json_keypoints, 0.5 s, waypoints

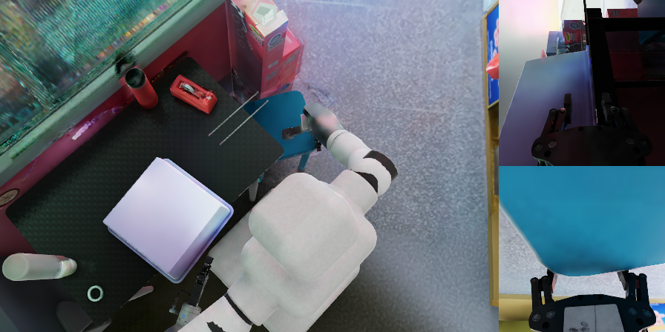R 223 -452 -336, -12 -17 -98, 77 -63 2, 70. L 145 196 13, 45 -89 -1, -2 0 -100, 37. Camera 48 114 1316, 17 -16 -97, -69 -72 0
{"right": {"points": [237.4, -430.9, -219.0, 187.9, -423.2, -336.9, 257.2, -480.2, -335.6]}, "left": {"points": [90.4, 302.6, 14.4, 144.4, 195.8, -15.6, 145.6, 195.6, 41.4]}}

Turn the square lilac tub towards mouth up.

{"right": {"points": [237.7, -430.8, -219.0, 188.1, -423.1, -336.9, 257.5, -480.2, -335.6]}, "left": {"points": [95.8, 302.1, 7.8, 149.7, 195.4, -23.0, 150.3, 194.8, 35.3]}}
